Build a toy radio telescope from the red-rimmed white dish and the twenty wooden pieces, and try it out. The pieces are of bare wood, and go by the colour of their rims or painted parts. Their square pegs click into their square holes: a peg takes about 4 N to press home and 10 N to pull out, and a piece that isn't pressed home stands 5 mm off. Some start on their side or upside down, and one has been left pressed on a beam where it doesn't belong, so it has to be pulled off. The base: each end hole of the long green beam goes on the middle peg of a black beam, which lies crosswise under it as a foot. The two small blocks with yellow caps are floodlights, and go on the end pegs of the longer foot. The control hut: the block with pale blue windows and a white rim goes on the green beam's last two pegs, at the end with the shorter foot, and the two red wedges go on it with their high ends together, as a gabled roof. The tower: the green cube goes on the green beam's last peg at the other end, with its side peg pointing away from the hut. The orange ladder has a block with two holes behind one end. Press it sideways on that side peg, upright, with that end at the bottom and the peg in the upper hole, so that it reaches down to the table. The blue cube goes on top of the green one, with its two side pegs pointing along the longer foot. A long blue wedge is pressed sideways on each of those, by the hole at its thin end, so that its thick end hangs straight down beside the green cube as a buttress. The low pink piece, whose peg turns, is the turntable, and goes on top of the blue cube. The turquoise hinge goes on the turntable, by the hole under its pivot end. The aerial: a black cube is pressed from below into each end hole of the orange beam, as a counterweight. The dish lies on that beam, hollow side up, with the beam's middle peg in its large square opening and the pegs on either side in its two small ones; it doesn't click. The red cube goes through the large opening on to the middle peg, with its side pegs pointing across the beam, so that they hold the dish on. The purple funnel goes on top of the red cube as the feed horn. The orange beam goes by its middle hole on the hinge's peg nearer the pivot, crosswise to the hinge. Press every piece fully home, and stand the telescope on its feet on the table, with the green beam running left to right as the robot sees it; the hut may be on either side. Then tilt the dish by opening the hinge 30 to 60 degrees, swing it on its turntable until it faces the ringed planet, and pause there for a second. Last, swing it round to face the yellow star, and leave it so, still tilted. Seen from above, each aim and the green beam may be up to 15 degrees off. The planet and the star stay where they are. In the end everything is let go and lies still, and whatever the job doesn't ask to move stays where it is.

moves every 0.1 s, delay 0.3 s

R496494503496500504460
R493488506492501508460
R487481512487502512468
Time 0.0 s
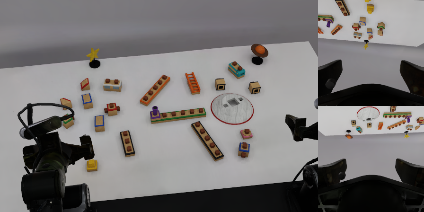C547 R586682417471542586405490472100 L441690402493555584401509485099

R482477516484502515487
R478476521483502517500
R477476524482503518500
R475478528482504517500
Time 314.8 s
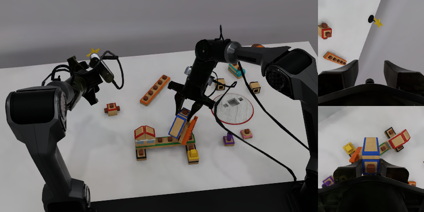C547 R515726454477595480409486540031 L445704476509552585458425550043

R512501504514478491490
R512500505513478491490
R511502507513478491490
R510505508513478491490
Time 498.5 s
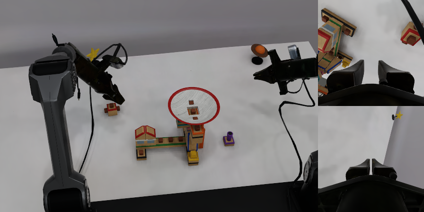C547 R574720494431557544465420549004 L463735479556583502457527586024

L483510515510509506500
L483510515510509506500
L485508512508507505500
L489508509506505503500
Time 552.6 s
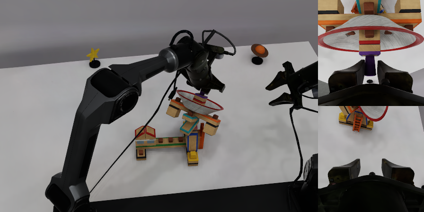C547 R578713464439577519491470595043 L530710467523591535417500556021

L494499502500488499500
L491500503500486499500
L489500503499485499500
L488500504499483498500
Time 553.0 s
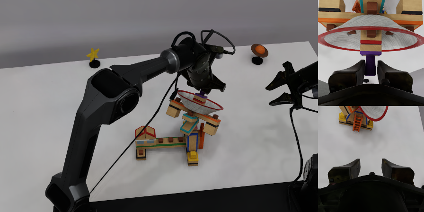C547 R578713464439577519491470595043 L530710467521590538413500549021

L487500503499483498500
L487500503499482497500
L486501502498482496500
L484501501498481495500
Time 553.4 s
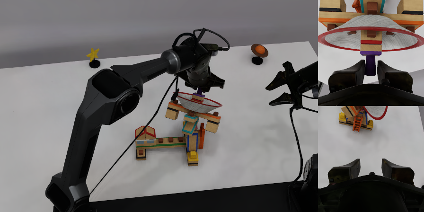C547 R578713464439577519491470595043 L527710468516590540405502532021

L482501500499480495500
L481499500500480495500
L480499500500479494500
L481498499500480494500
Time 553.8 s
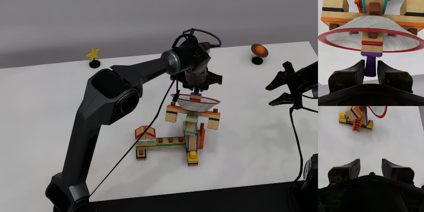C547 R578713464439577519491470595043 L524711469512590542401507513021

L482498499501480494500
L484498498502482495500
L484498498502482495500
L486498497502484496500
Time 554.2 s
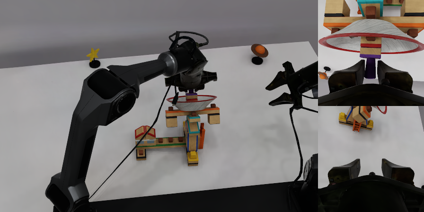C547 R578713464439577519491470595043 L520711468508589544401513491021

L489498496502486496500
L492498497501491498500
L492498496501491498500
L491499495501491499500
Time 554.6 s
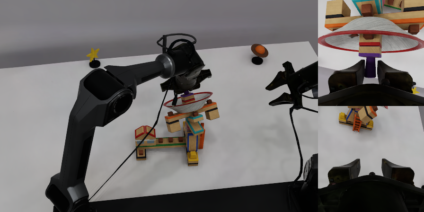C547 R578713464439577519491470595043 L516711468503588548406518473021

L490499495501489499500
L490499494501489499500
L492499495501493500500
L493499496500496500500
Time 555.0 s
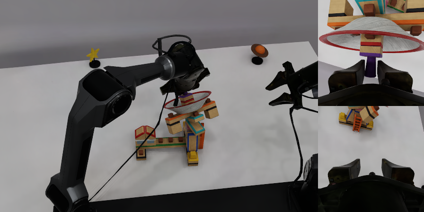C547 R578713464439577519491470595043 L515710467501587549409522464021

L495499498
L495499498
L495499498
L495499498
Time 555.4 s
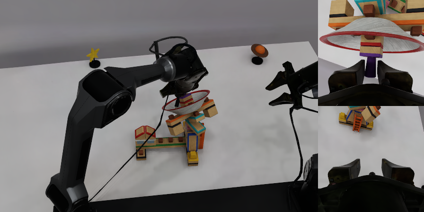C547 R578713464439577519491470595043 L514710467499587550412523459021

L496499498
L497500499
hold
hold
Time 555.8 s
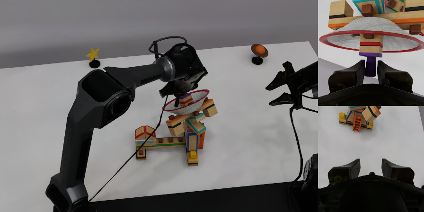C547 R578713464439577519491470595043 L513710466499587550412522458021

hold
L499500501500500500520
L500500501500500500520
L500500500500500500512
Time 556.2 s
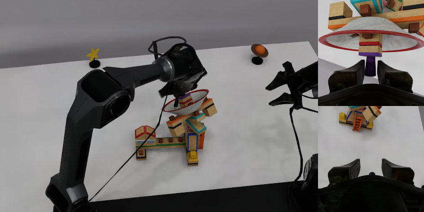C547 R578713464439577519491470595043 L513710466498587550412522458021

hold
hold
hold
hold
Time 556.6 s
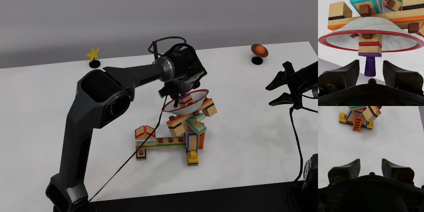C547 R578713464439577519491470595043 L513710466498587550412522458040

L499493500
L497487500
L492477500500501501500
L487470501
L476480499501504502500
L467494497501505504500
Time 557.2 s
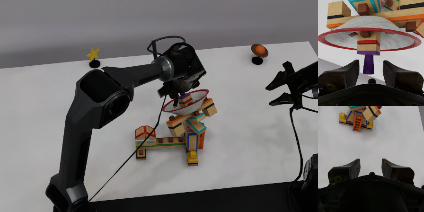C547 R578713464439577519491470595043 L512708465497587549412521458040

L462506495500506505500
L462512497500507506500
L463512499501508505500
L463511499502508505500
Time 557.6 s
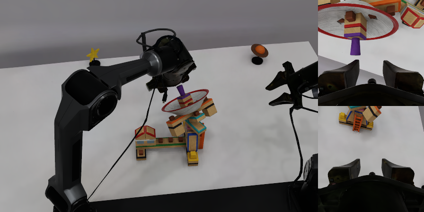C547 R578713464439577519491470595043 L501704464495587548410517459040

L477507500502507503500
L477507500502507503500
L474508500502507504500
L466511499501508505500
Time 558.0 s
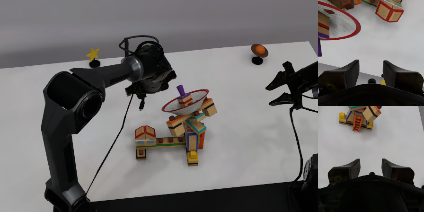C547 R578713464439577519491470595043 L487708462492588548408511463040

L476508500501506503500
L476508500501507503500
L473509500502507503500
L466511499502508505500
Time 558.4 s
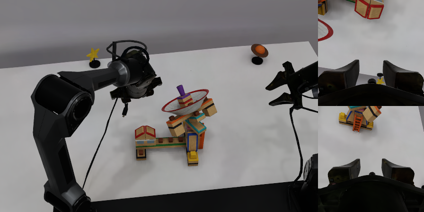C547 R578713464439577519491470595043 L476711460490587547406506468040

L476508500502507504500
L477508500502507504500
L476508500502507503500
L474509500501507503500
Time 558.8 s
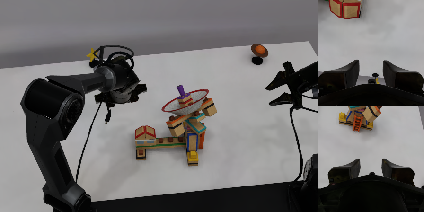C547 R578713464439577519491470595043 L465715458488587548404502472040

L477507500501507503500
L488504502501506502500
L491503502502505502500
L492503503502505501500
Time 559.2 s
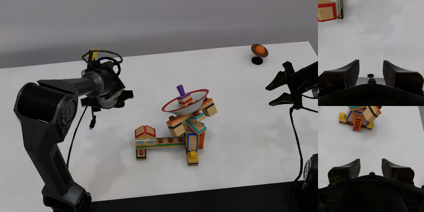C547 R578713464439577519491470595043 L456718457487587548403498476040

L491503502502504501500
L493502502501504501500
L495502502501504501500
L496502503501504501500
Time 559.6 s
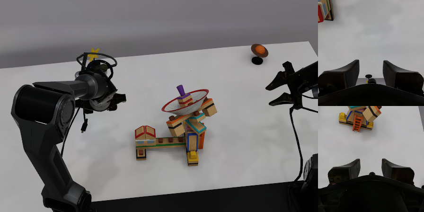C547 R578713464439577519491470595043 L452720457486586549402496479040

L496502502502504500500
L495502502502504500500
L498501503501504500500
L501500503501503500500
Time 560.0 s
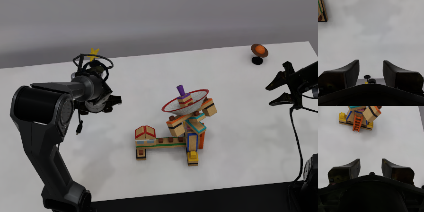C547 R578713464439577519491470595043 L449720456486586549402494481040

L503499503
L504499503
L504499504
L504499503
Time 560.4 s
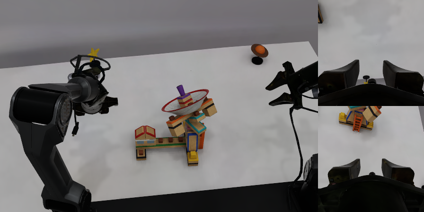C547 R578713464439577519491470595043 L447721456485586549402493482040

L503499503
L503499502
L501500502
L501500501
hold
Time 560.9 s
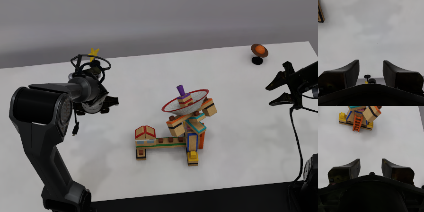C547 R578713464439577519491470595043 L448721456487586550402494483040

hold
hold
hold
hold
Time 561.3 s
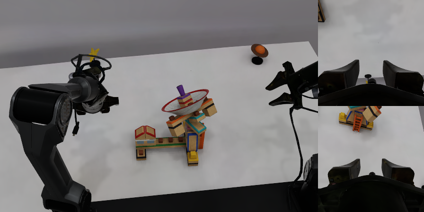C547 R578713464439577519491470595043 L448721457487586550402495483040

hold
hold
hold
hold
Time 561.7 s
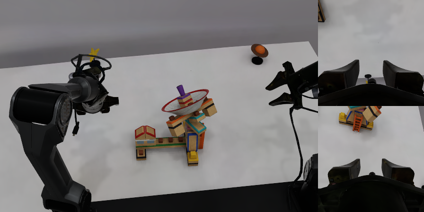C547 R578713464439577519491470595043 L448721457487586550402495483040

hold
hold
hold
hold
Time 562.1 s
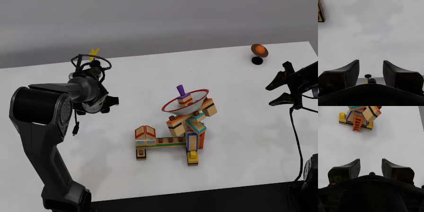C547 R578713464439577519491470595043 L448721457487586550402495483040

done
